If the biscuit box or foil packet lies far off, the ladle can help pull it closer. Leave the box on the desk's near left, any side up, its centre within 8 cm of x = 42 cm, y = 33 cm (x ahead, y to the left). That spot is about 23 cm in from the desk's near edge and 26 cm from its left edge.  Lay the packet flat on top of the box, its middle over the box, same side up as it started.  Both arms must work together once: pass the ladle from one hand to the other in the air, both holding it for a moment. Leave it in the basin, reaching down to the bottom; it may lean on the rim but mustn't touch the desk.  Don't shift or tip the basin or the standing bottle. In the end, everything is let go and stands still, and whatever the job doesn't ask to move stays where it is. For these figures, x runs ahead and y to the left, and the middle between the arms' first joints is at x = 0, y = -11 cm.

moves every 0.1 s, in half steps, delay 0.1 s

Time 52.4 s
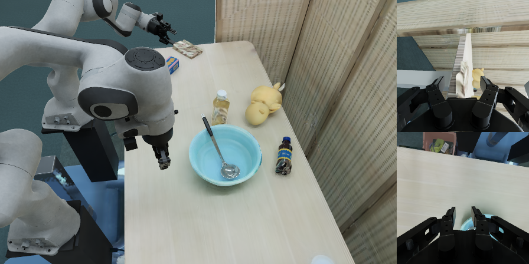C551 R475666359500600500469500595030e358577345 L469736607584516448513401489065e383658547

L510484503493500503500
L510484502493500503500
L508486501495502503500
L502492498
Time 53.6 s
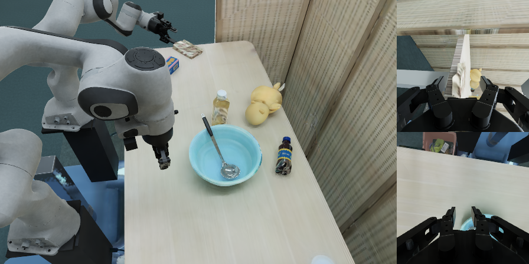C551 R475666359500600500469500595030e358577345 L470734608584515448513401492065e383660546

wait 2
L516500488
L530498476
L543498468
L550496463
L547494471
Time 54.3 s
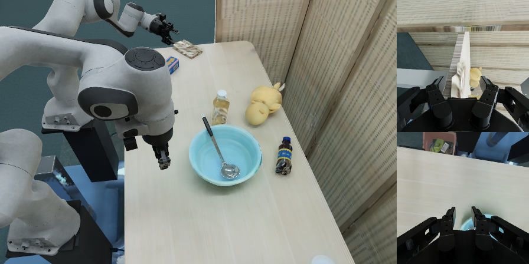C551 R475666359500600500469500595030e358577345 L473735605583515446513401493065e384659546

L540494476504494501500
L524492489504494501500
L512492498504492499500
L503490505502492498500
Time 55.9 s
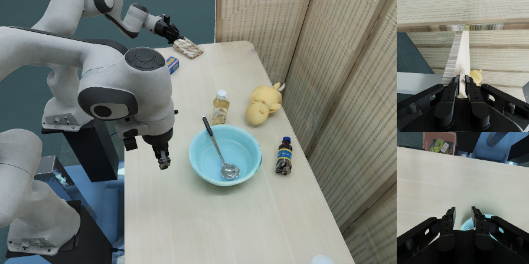C551 R475666359500600500469500595030e358577345 L480734600584515448513401492010e386652546

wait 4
L502482502
L502462502
L502424500
L500388498
L489368476
L475362454
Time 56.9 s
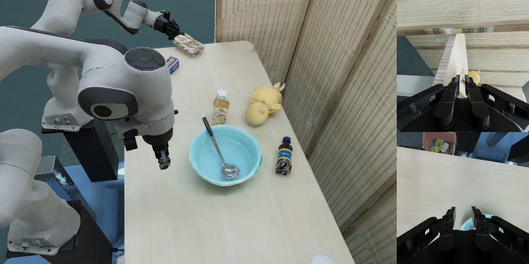C551 R475666359500600500469500595030e358577345 L480728602584515448513401491010e386649546

L459396425495500505490
L448434403495500505490
L444468390
L454486406
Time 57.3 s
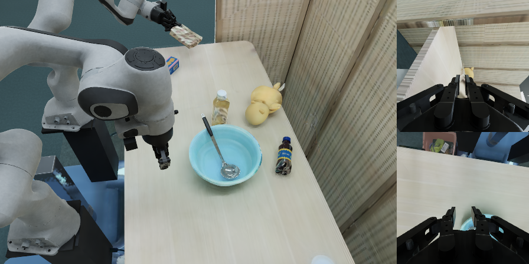C551 R475666359500600500469500595030e358577345 L476712595584516448514401491010e383629542

L455492408
L457490409502498502490
L456486404
L463484422
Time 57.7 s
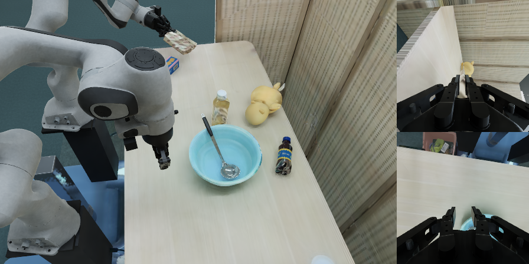C551 R475666359500600500469500595030e358577345 L469713583584516448514401491010e379619539

L462482419501498504490
L460482417
L457482409501496504490
L465484424
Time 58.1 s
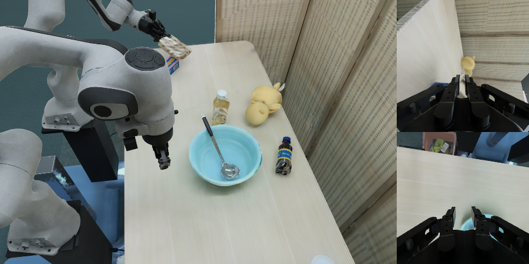C551 R475666359500600500469500595030e358577345 L464713574583518448515402491010e377612535

L463484422
L462484419
L459484413504498503490
L466484428
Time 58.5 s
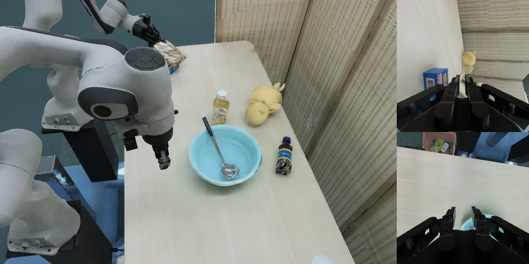C551 R475666359500600500469500595030e358577345 L458713563584518449516402491010e376605530

L470492435
L474498443
L479502450
L482504457
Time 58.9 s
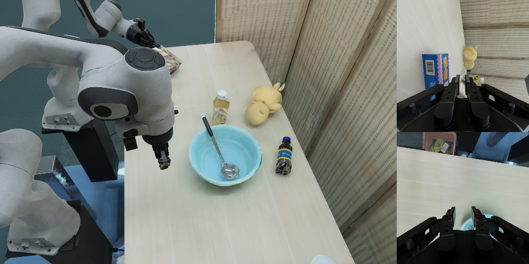C551 R475666359500600500469500595030e358577345 L452714553584520449517402491010e375599526

L489500468
L495502479
L500504490
L503506494
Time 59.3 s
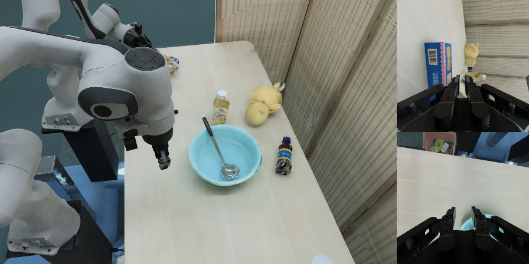C551 R475666359500600500469500595030e358577345 L449716547584520449518402491010e374598525

L504508499
L506510499
L506514499
L508512499
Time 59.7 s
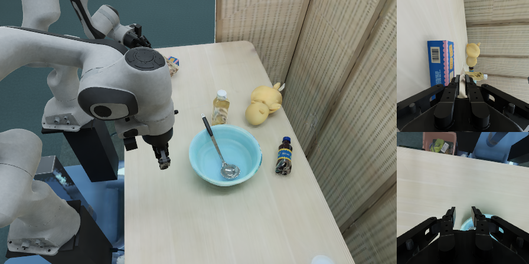C551 R475666359500600500469500595030e358577345 L449718546584521450518402490010e374598525

L508508499
L510504502
L510502502
L512500504
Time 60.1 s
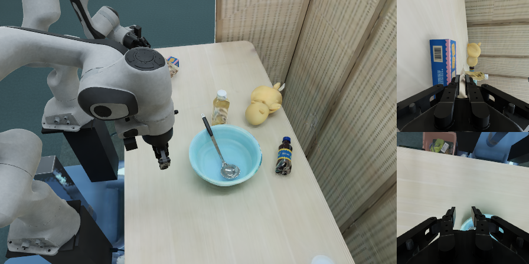C551 R475666359500600500469500595030e358577345 L448719545584521450518402490010e374599526

L512500504
L512500504
L510500503
L510500503
L508500503
L504500503
hold
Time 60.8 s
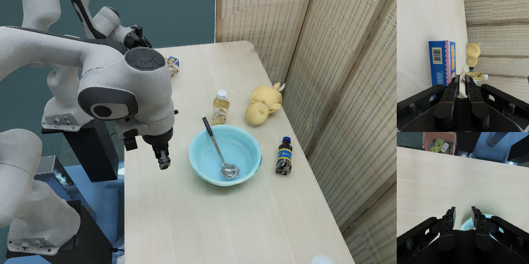C551 R475666359500600500469500595030e358577345 L450719546584520450517402490010e374600526

hold
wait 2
L494506501
L489514504
L489514504
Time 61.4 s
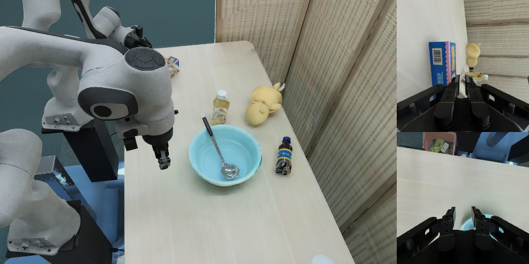C551 R475666359500600500469500595030e358577345 L450720546584520450517402490010e374600527

L489512504
L489512504502500502540
L490514502502500502540
L490516500502502502540
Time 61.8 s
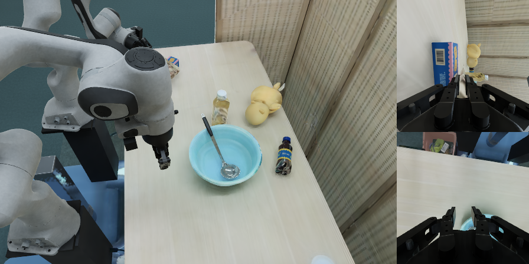C551 R475666359500600500469500595030e358577345 L449721547584520450517402490015e374602528

L492518501502502500532
L472516512502502500524
L452512523502502502515
L434504532502502502506
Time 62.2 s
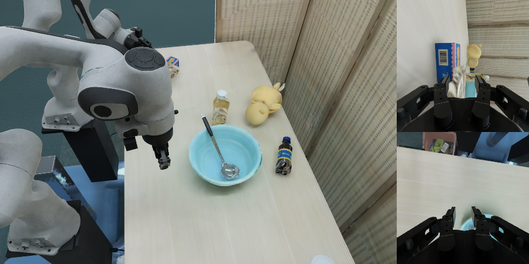C551 R475666359500600500469500595030e358577345 L448723548585520451518402490049e374603529

L426494537
L424456535
L426424533
L433388526
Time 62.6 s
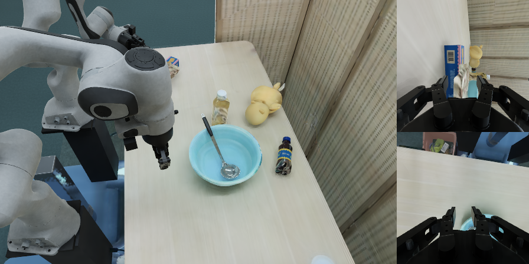C551 R475666359500600500469500595030e358577345 L439722554585521452518402489052e370602529

L440362523497506504500
L456388509499506506500
L472426496499506506500
L484464483497504506500
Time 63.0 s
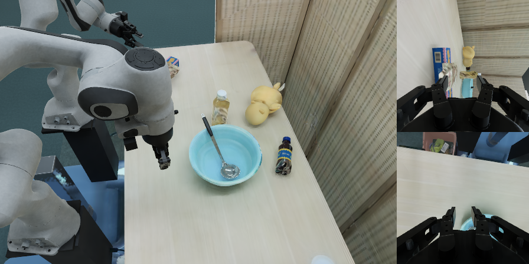C551 R475666359500600500469500595030e358577345 L432707560585520452516402488052e368597523

L489486476495504505500
L490496474493504503500
L491496476493504503500
L493492483495502503500
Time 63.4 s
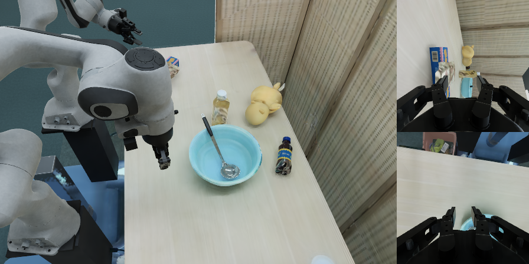C551 R475666359500600500469500595030e358577345 L431705560585520451517402488052e368595521

L493492491
L495492495
L496492499
L498494500
